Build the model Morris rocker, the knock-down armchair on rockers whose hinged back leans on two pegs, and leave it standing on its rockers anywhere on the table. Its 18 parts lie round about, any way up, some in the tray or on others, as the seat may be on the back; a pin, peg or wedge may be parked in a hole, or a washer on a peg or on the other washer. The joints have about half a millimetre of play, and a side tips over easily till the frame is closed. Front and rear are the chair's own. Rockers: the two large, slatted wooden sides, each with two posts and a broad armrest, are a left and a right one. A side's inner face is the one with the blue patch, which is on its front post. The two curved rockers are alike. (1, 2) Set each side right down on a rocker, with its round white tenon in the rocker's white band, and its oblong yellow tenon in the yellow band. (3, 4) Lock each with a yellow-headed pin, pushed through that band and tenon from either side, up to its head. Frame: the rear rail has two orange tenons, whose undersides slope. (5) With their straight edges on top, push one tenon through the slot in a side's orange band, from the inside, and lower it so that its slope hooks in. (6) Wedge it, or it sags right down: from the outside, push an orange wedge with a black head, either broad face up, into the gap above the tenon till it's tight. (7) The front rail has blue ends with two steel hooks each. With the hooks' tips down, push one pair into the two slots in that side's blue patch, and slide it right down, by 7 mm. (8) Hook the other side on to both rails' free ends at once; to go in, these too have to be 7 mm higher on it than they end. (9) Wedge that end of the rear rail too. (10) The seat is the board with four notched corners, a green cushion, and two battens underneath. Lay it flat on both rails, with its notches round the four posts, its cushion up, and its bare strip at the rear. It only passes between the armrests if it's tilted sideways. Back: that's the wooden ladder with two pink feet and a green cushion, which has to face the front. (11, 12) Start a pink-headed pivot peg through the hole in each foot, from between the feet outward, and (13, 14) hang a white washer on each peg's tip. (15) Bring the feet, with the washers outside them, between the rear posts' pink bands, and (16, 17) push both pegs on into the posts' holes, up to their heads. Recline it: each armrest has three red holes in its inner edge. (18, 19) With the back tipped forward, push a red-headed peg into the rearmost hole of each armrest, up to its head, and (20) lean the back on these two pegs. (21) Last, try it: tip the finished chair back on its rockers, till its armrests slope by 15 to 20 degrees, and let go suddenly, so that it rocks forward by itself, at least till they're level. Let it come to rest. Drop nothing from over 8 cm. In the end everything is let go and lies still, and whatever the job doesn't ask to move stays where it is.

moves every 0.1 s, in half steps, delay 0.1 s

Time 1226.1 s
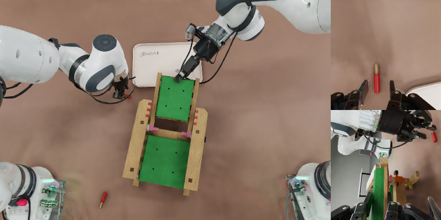C570 R505709352432529433505593536027e616616327 L452753362500600500523500597036e399602301

L502504504
L502502504
L502500504
hold
hold
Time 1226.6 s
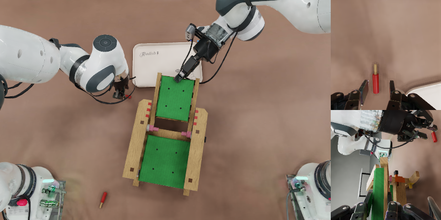C570 R505709352432529433505593536027e616616327 L452753363500600500523500597036e400603302

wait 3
L498502494
L498504492
L498508486498498502500
L498512482
L498514482500496500500
L498516482
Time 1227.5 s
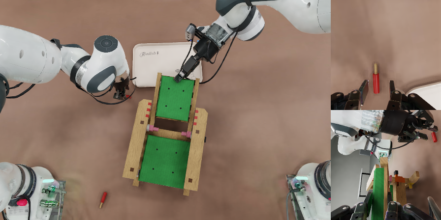C570 R505709352432529433505593536027e616616327 L453755362499600500524500597036e400603302

L498518486
L496518488500494500500
L496518488500494500500
L496514490500494500500
L498512492500494498500
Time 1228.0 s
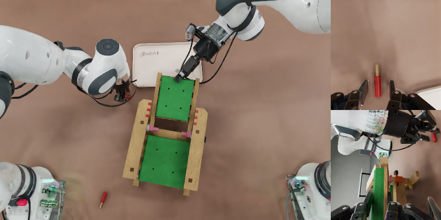C570 R505709352432529433505593536027e616616327 L452758361499600500524501597036e402605303

L498508492502494498500
L500506492502494498500
L500506492500494498500
L498504492500494498500
L498502492500494498500
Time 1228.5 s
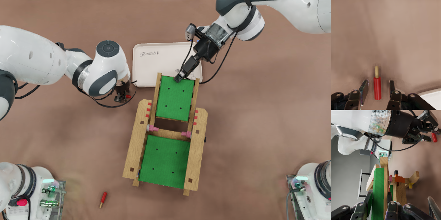C570 R505709352432529433505593536027e616616327 L452759361499600500524500597036e402605304

L500500492500494498500
L500500492500494498500
L500500492500494498500
L498500492500494498500
L498500490
L498500490
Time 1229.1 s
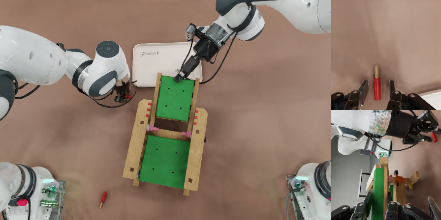C570 R505709352432529433505593536027e616616327 L452759361500600500523500597036e403605304

L500498492
L500496494
L500496494
L500496494
L498496494
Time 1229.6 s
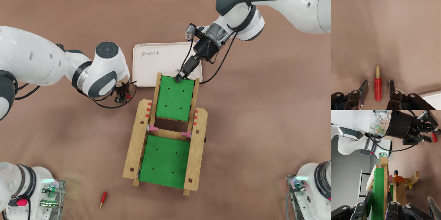C570 R505709352432529433505593536027e616616327 L453760361500600500522500598036e403605304

L498496496
L498496498
L498496500
L498498502
L498498504
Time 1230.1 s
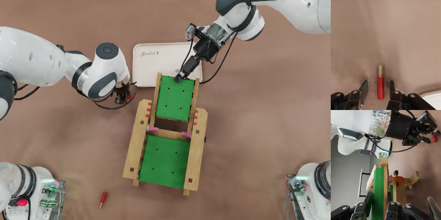C570 R505709352432529433505593536027e616616327 L453760360500600500522500598036e402605304

L498498504
L498498504
hold
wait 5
L500500500500500502484
L500500500500500502484
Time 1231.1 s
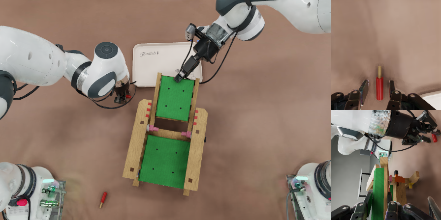C570 R505709352432529433505593536027e616616327 L452759360500600500521500598036e402605304

L500500500500500502484
hold
hold
hold
hold
hold
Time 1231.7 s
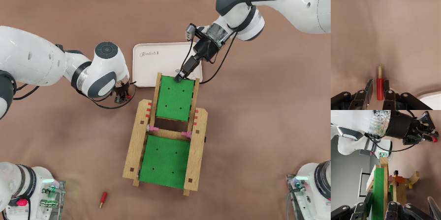C570 R505709352432529433505593536027e616616327 L452759360500600500521500598020e402605304

hold
hold
hold
L500500504500500500489
L498500506500500500489
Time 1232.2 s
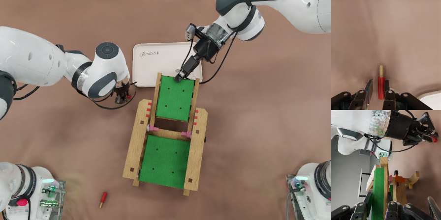C570 R505709352432529433505593536027e616616327 L452759359500600500521500598020e402605303

L498500506500500500489
L498500504
hold
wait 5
L500502500500502500489
L500502500500502500489
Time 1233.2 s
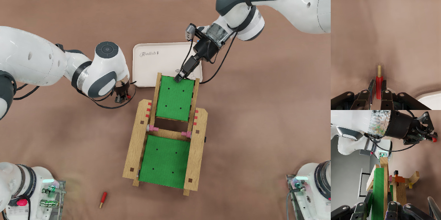C570 R505709352432529433505593536027e616616327 L452759360500600500521500598011e402605303

L500502500500502500489
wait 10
R500494498506500498490 L500496500
R498486494510500498490 L500492500
R498478490516500496490 L500482500
R498474486522500494490 L500472500
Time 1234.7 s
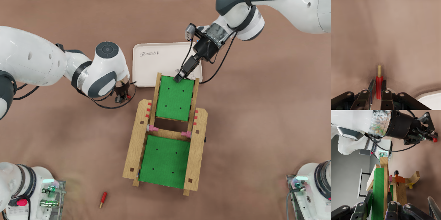C570 R505708352432530433505593537027e616615326 L452759360500600500522500598011e402604303

R500470482526502494490 L500454500
R502466476528502494490 L500438500
R502464472530502492490 L498432500
R504462468532502492490 L498432498
R504460464536502492490 L496450496
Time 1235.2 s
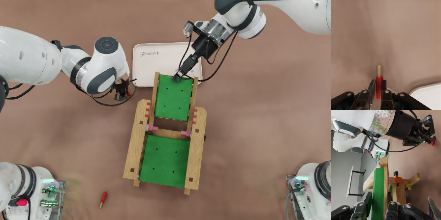C570 R503703349434540437507587549027e616608318 L453752361500600499522501597011e400602301

R504460462538504492490 L494468496
R504458456542504492490 L492482494
R504456452544504492490 L490490494
R502456446548504492490 L490492494
R502454442550504492490 L492492494
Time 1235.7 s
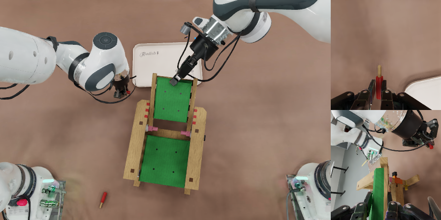C570 R502695343437556447510574567027e616598302 L453749361500600500522500597011e397600299

R502456436552506492490 L492492494
R502460432554506492490 L492492494
R504464428554506492490 L494492496
R504468424554508492490 L496494498
R503472420554508492490
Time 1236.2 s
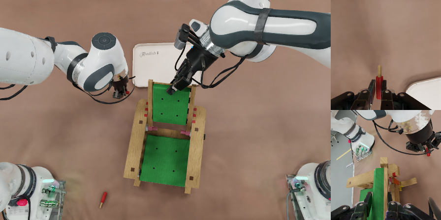C570 R499687332441573467512549586027e618591278 L452748360500600500522500597011e397600298

R503478420554508492490
R503484418552508492490
R503490420552508492490
R505496422550506492490
R504500424548506490490
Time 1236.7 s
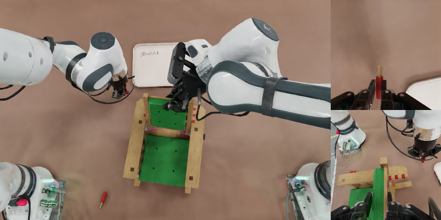C570 R496683318444582493515518597027e621591255 L452747360500600500522500597011e396599297

R506506428546504490490
R506508432544504492490
R508512438540504492490
R508514442538504492490
R508514448534504492490
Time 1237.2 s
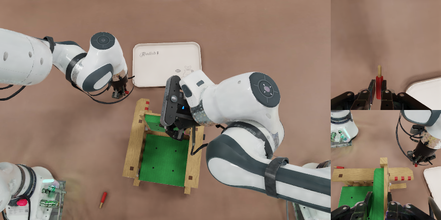C570 R494684306448584516515490598027e624596238 L452747360500600500522500598011e396599297

R508516454532504494490
R508518460528504494490
R508516466526504494490
R508512476518504496490
R506508480516504498490
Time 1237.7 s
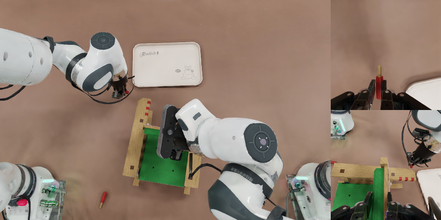C570 R494687298451581531515473595027e624602226 L452747360500600500522500598011e396599298

R506506482514504498490
R506506482514504498490
R506506482514504498490
R504506480514504498490
R504506480514504498490
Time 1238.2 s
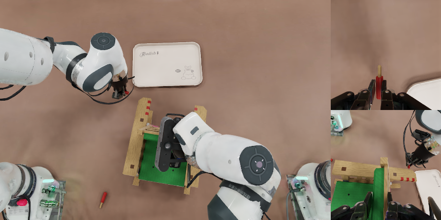C570 R493688296452580537514466593027e624606220 L452748360500600500522500598011e396600298

R506504486510504500490
R506500490508504500490
R506498496
R508496498
R508496500
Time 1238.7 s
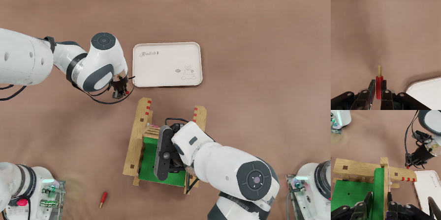C570 R493689294453579540514462592027e624608217 L452748360500600500522500598011e396600298

R508496500
R508496500
R508496500
R506496500
R506496500
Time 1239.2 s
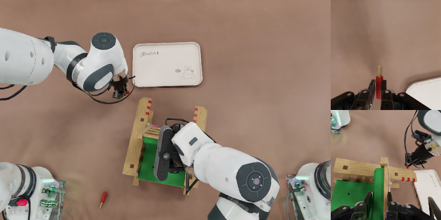C570 R493690294453578540516462591027e624609216 L452748360500600500522500598011e397600298

R506496500
R506496502
R506496502
R504496502
R502496504
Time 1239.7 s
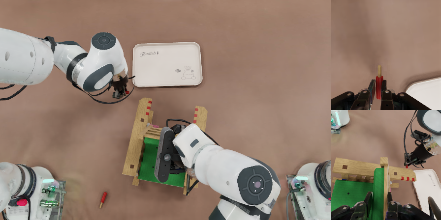C570 R494690293453578541516461591027e624610215 L452748360500600500522500598011e397600298

R502496504
R502496504
R500496502
R500496502
hold
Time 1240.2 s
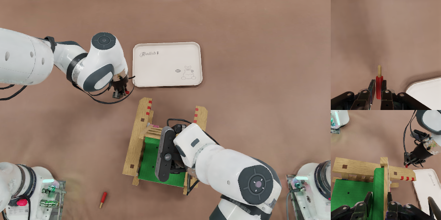C570 R494689294453578541516462591027e625610215 L452748360500600500522500598011e396599297

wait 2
L502476498
L504452496
L508412492
L508376486
L510346480
L508332478
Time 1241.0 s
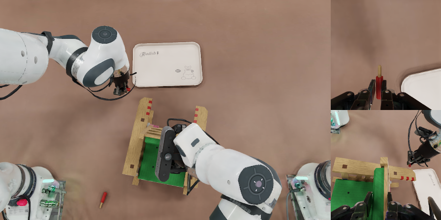C570 R494689294453578541516462591027e625610215 L456736360500600500522500598011e392597292

L514332472
L520338468
L534354458500498500490
L548368452
L562400446
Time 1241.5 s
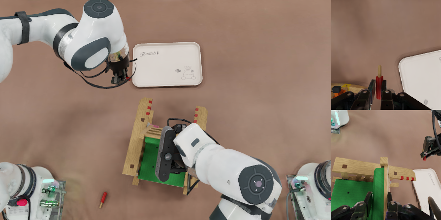C570 R494689294453578541516462591027e625610215 L461707356501600500521500598011e382591281

L570428444
L566454448
L570476448500500504490
L572490448
L580500449
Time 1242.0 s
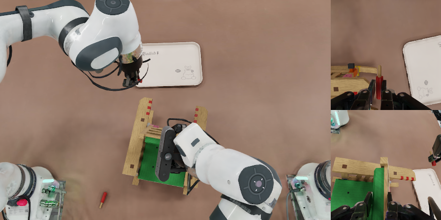C570 R494689294453578541516462591027e625610215 L474697346501600501520499598011e382591278

L584512449
L586518451
L584524453498500504490
L582534457
L574540460
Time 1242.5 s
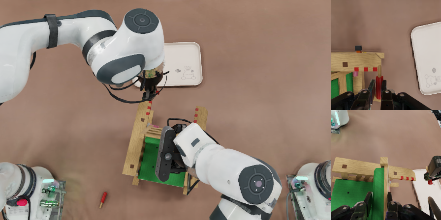C570 R494689294453578541516462591027e625610215 L489700336500600501519500598011e389592280

L558534472
L542540484
L528540492
L518534498
L512532500
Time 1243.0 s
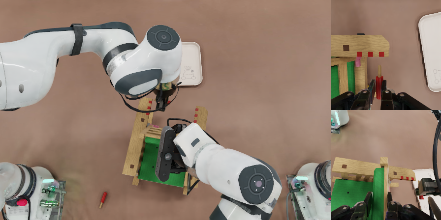C570 R494689294453578541516461591027e625610215 L496707332498600500519501598011e396595283

L506528500
L504526500
L500524498
L498520498
L496520498
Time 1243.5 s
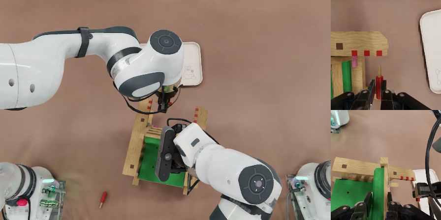C570 R494689294453578541516461591027e625610215 L496711332498600500519501598011e398596284

L494520498
L494522498
L494520500
L494514500
L496510500
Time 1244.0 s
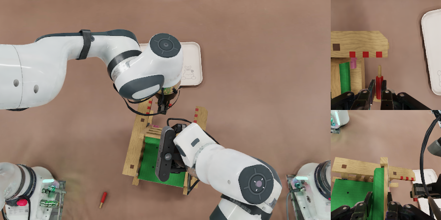C570 R494689294453578541516461591027e625610215 L496714332498600500519501598011e399596285

L496506500
L496506500
L496506500
L496504500
L496502500
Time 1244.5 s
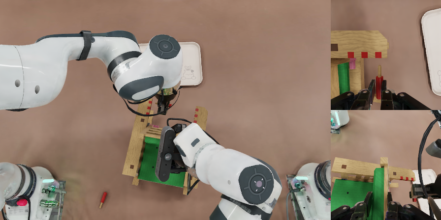C570 R494689294453578541516461591027e625610215 L496715332499600500520500598011e399596285

hold
L498496500
L498496498
L498496498
L498496498
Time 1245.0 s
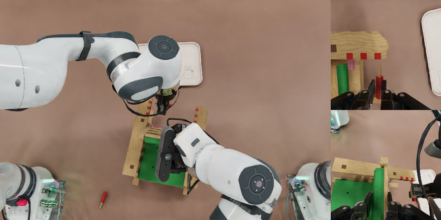C570 R494689294453578541516461591027e625610215 L496715332499600500520500598011e398596285

L498496498
L496496500
L494496500
L490496500
L488498500
L490498500
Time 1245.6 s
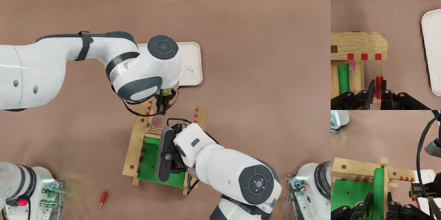C570 R494689294453578541516461591027e625610215 L495714332499600500519500598011e398596285

L490498500
L494500500
hold
hold
hold
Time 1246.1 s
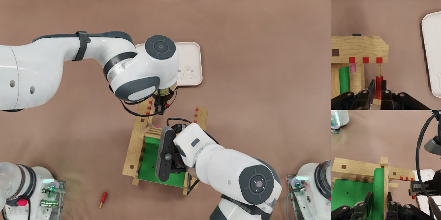C570 R494689294453578541516461591027e625610215 L494714332499600500519500598011e397595284

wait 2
L498500502
L496500502
L494500502
L494500502
L492498502500500498490
L492498502
L492498502
L490498500
L492498500
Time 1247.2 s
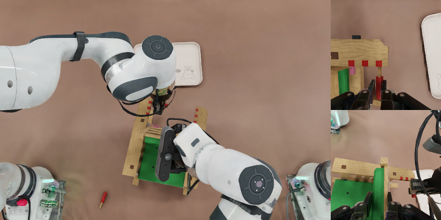C570 R494689294453578541516461591026e625610215 L492714332499600501518499598011e396595284

L492498500
L494500502
L496500502
hold
hold
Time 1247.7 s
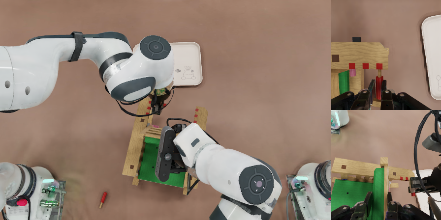C570 R494689294453578541516461591026e625609215 L491714332499600501518499598011e395595283

hold
L498498500
L496498500
L494498500
L492498500
L492498500
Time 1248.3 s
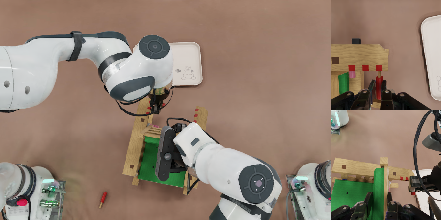C570 R494689294453578541516461591026e625609216 L491714333499600501519499598011e395595283

L492498500
L492498500
L490498500
L490498500
L490498500
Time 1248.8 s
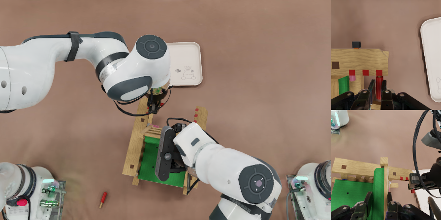C570 R494689294453578541516461591026e625609216 L489715333499600501519499598011e394594283

L494498498
L496498498
L496498498
L496498498
L496498498
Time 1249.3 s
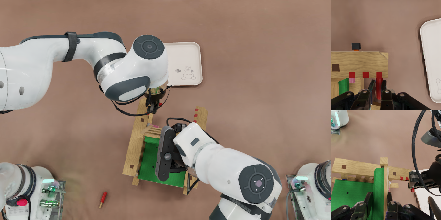C570 R494689294453578541516461591026e625609216 L488714333500600502520499598011e393594282

L496498498
hold
hold
hold
hold
hold
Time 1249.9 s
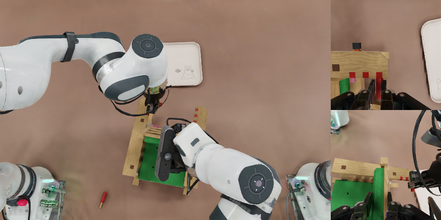C570 R494689294453578541516461591026e625609216 L488714333500600501519499598011e393594282

hold
L498500500500500500514
L498500500500500500513
L498500500500500500513
L500500500500500500507
